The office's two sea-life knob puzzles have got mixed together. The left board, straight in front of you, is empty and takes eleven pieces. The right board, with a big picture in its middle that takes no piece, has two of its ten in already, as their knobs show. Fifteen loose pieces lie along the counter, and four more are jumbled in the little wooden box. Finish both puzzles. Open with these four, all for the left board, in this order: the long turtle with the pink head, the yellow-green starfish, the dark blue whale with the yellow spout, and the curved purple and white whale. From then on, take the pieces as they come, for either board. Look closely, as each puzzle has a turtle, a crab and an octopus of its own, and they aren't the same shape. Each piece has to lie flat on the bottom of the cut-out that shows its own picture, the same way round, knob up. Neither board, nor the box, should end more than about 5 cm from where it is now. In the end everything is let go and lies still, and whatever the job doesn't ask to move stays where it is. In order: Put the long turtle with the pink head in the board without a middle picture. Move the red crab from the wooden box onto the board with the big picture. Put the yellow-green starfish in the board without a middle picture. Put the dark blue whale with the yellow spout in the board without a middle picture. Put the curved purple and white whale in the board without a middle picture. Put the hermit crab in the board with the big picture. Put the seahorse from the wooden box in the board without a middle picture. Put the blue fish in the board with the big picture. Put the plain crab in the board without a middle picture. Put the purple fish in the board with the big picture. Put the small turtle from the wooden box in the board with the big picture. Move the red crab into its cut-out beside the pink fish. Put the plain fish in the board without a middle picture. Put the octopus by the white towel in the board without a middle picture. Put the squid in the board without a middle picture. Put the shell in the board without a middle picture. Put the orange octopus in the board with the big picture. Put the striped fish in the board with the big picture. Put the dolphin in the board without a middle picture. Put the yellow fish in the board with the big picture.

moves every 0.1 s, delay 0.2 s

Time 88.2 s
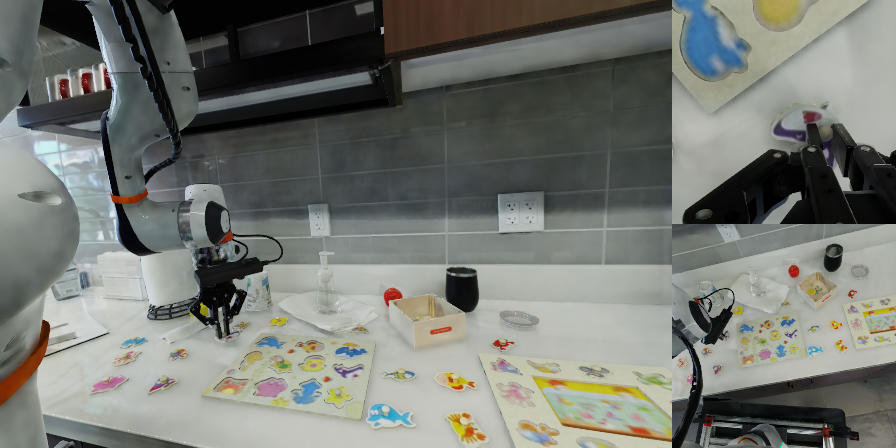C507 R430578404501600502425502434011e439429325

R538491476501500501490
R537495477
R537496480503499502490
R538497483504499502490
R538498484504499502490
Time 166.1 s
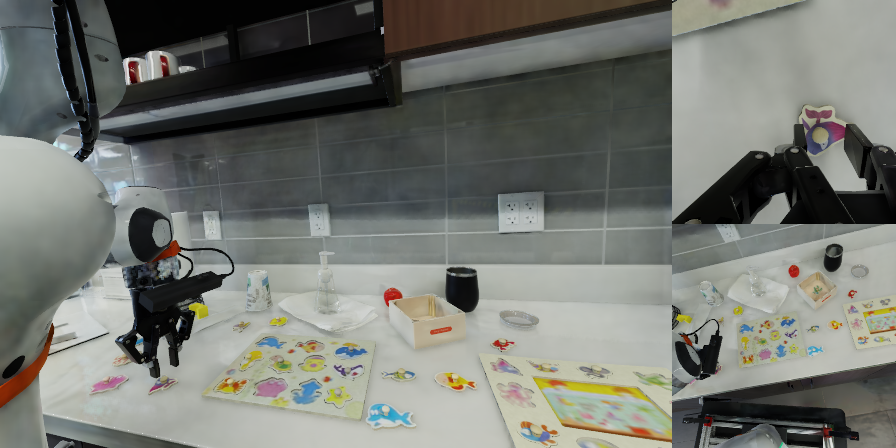C507 R413581375500600499455499411030e430423311

R494511502
R495511502
R495508502
R495506502
R495504501
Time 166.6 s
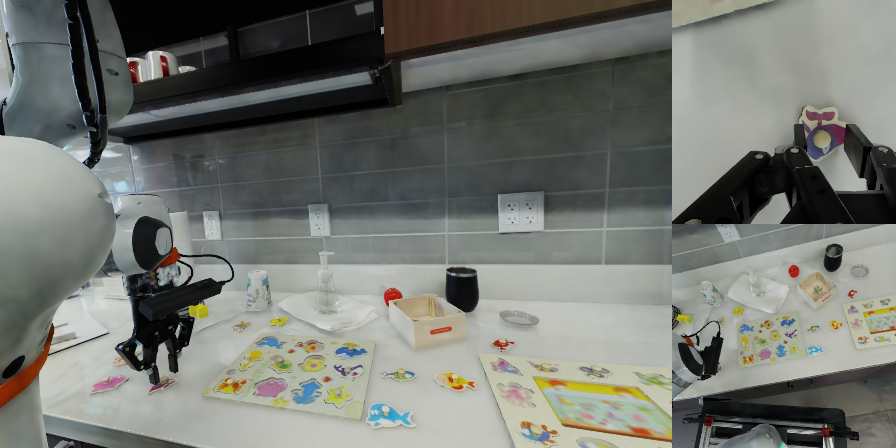C507 R412584375500600499455499411030e429425315

R495502501
R495502501
R495502501
R496502501
R498501500
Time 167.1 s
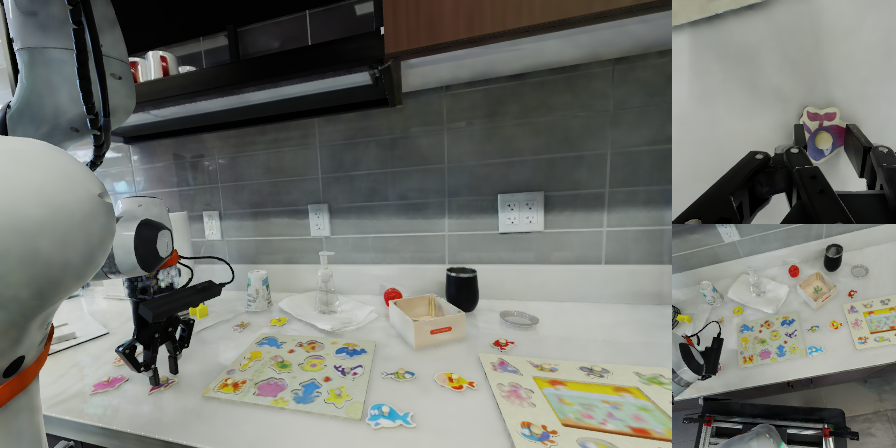C507 R412585375500600499454499411030e429425317

R499501500
hold
hold
hold
R500500500500500500470
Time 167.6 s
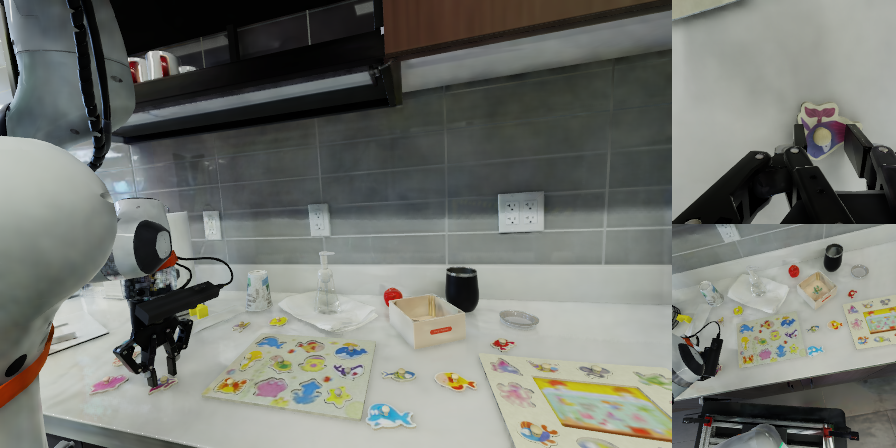C507 R411585375500600500453499412030e429426317

R500500500500500500470
R500500500500500500472
R500500500500500500481
R500497500500500500487
R500493500500500500487
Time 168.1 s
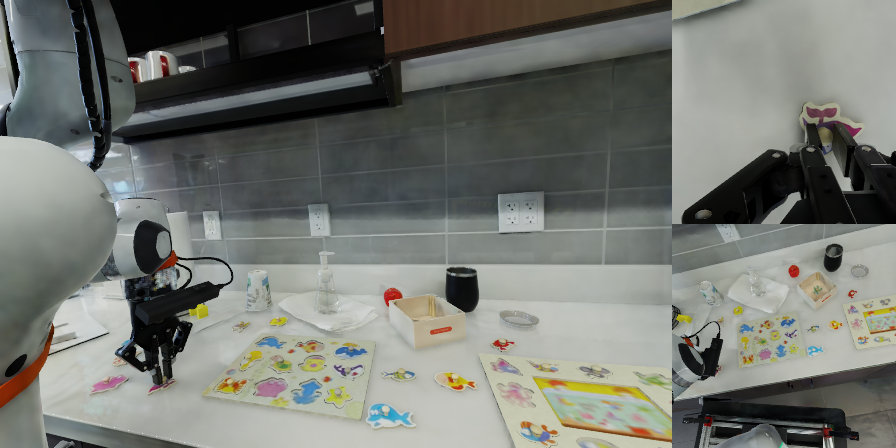C507 R411586375500600500453499412012e429426317

R500486500500500500487
R500479499
R506467498500506499490
R512457495499511499490
R525457494500517499490
R536461492500522498490
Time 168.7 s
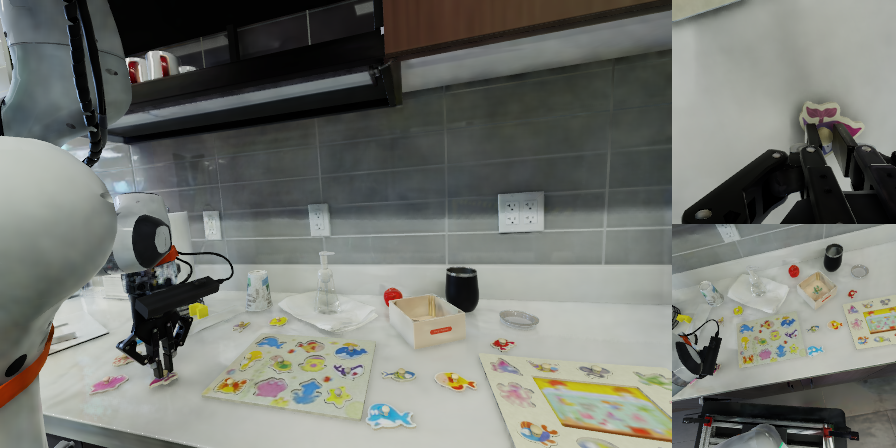C507 R411583377500600501451500413012e429425315

R546471488500525498490
R552480485500526498490
R553488485499526498490
R553492485499526498490
R552494486499526498490
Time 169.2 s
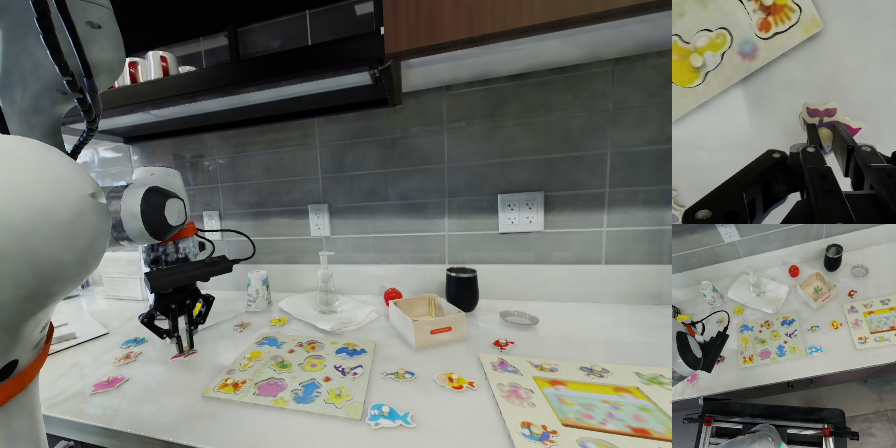C507 R424572378502600502428503431012e432421301

R552494487499526498490
R551494488499526498490
R550494488499526498490
R550495488498526498490
R550495489498527498490
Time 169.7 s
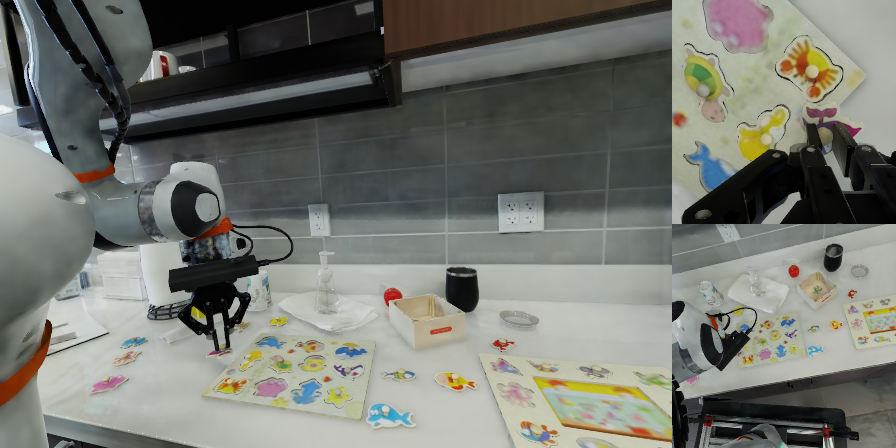C507 R443571377504600502409504459012e435421299

R550495491498527498490
R550495493498526498490
R549496493497526498490
R549498494497526499490
R549500494496526499490
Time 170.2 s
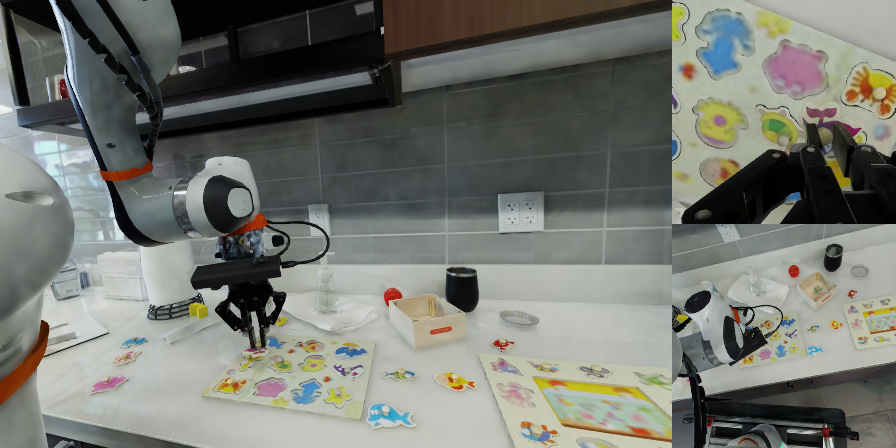C507 R462570375507600501401507492012e438421299

R550501495496526499490
R550501495496524499490
R550501495496522500490
R544502495496519500490
R544502495496519500490
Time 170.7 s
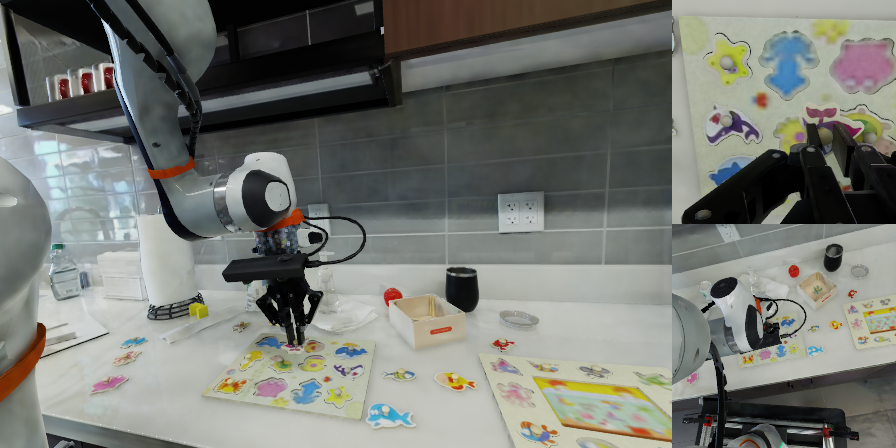C507 R480570375508600499403508524012e442421302

R545502495496519500490
R542501495496517501490
R544501495496517501490
R545501496496518501490
R541501496496517501490
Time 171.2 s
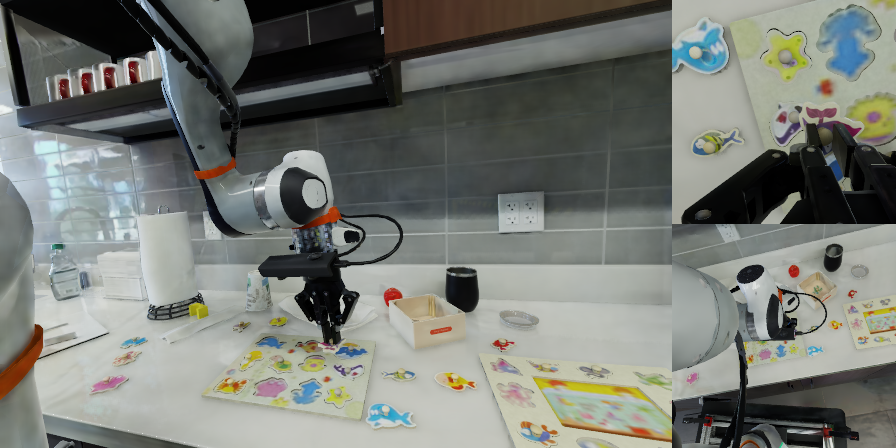C507 R498570374509600496412510547012e448423307

R542501497496520501490
R542502497496523502490
R544502497496525502490
R545502498497526503490
R546502499497527503490
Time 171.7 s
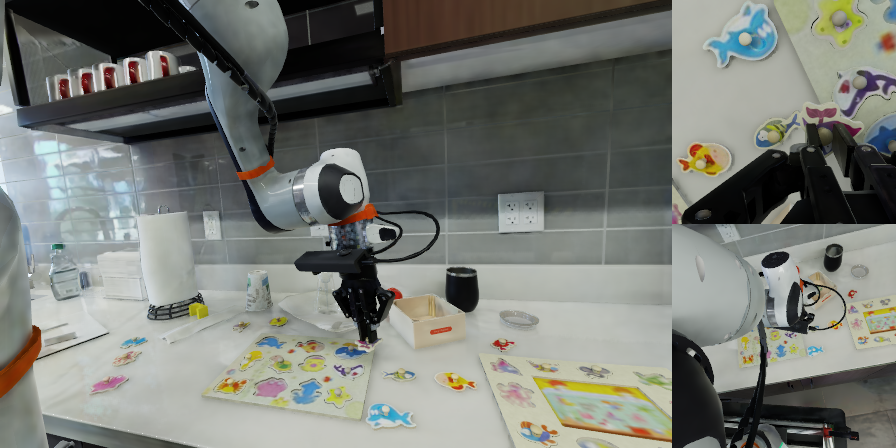C507 R513570373509599492424512564012e453426311

R545502499497527503490
R545502500497527503490
R544503500497527503490
R544503501497527504490
R544503501497528504490
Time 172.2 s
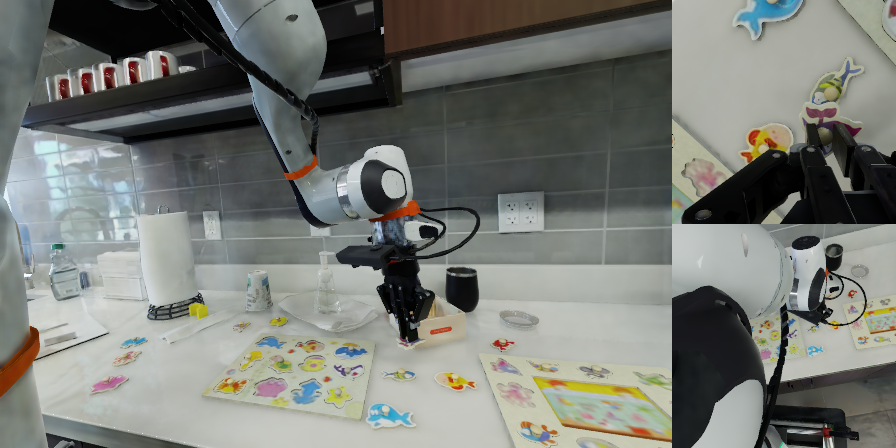C507 R534569372507599487452514587012e461431318

R544503501497528504490
R544503502498527504490
R544504503498527505490
R544504503499527505490
R544506503499527505490
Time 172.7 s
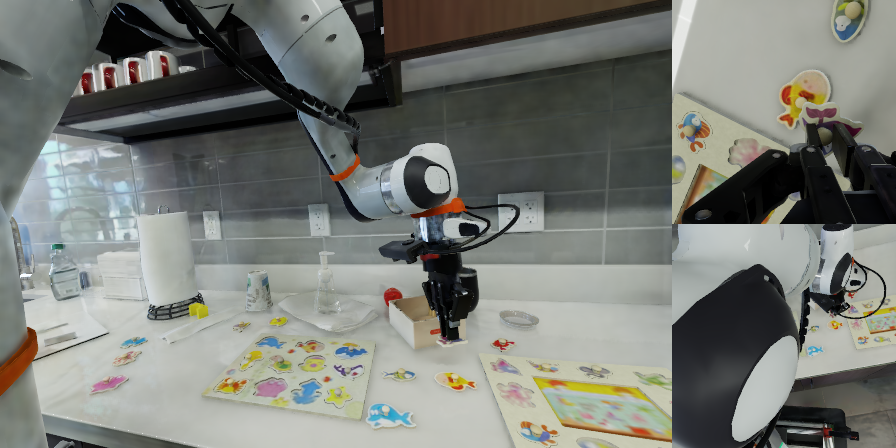C507 R552569371502599484485517597012e470438325

R543508504499526505490
R529508505499519505490
R523513506499517505490
R518515506500516506490
R516515506500516506490
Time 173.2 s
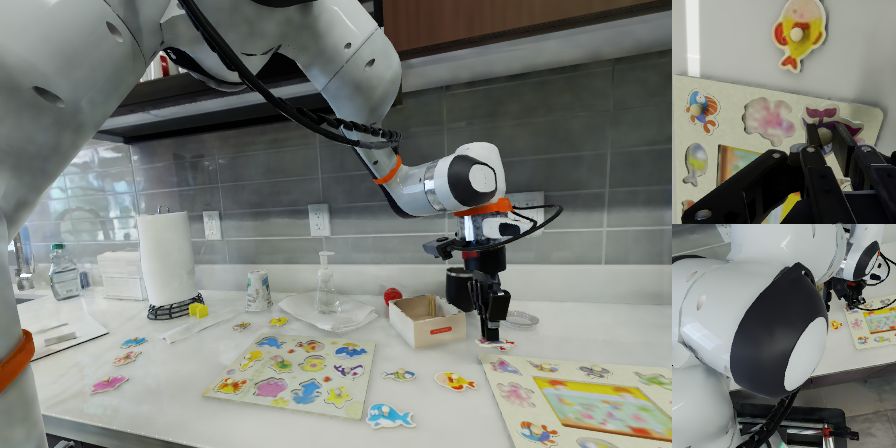C507 R569571370497598482515518597012e479448330

R512512505501513505490
R507513504501511505490
R501512504501510505490
R497512504501510506490
R496511504502509506490
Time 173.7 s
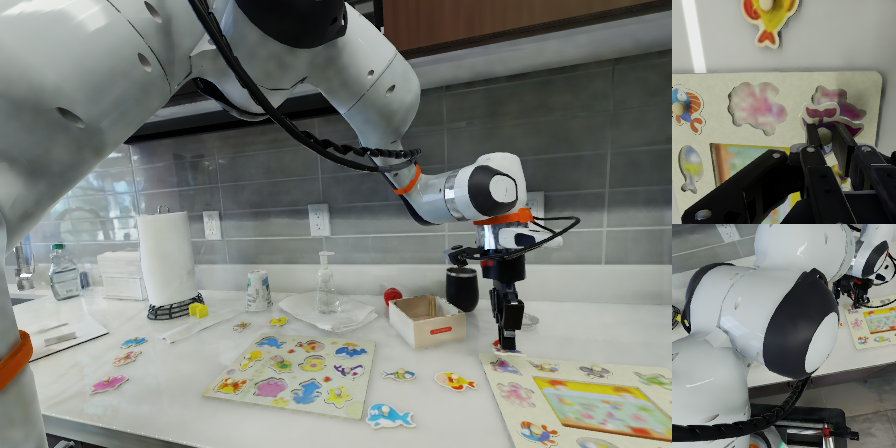C507 R576576370494598482530519593012e485456333

R495509504502508506490
R494509503502506505490
R493509503502504505490
R492507503502502505490
R493504503502502505490
